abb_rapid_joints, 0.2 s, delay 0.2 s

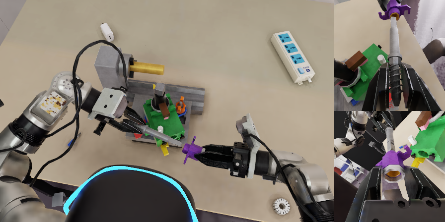R joints -41 -65 31 0 84 45 61, 242 -54 166, -6 99 -15, 70 -7 -71, 28. L joints -48 60 -21 -4 -35 17 -80, 262 87 169, -4 -85 -53, -98 14 -16, 16. Camera 46 -38 710, 44 13 -89, 28 -96 0
T_ROB_R: MoveAbsJ [-40.7,-64.5,31.1,0.3,84.0,45.1,60.9], vmax, fine, tool0;
T_ROB_R: g_MoveTo 28.0;
T_ROB_L: MoveAbsJ [-48.2,59.7,-21.4,-4.0,-34.8,17.1,-79.9], vmax, fine, tool0;
T_ROB_L: g_MoveTo 15.6;

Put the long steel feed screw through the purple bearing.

T_ROB_R: g_MoveTo 0.0;
T_ROB_L: MoveAbsJ [-53.5,59.7,-27.4,0.3,-38.8,24.3,-82.5], vmax, fine, tool0;
T_ROB_L: g_MoveTo 0.0;
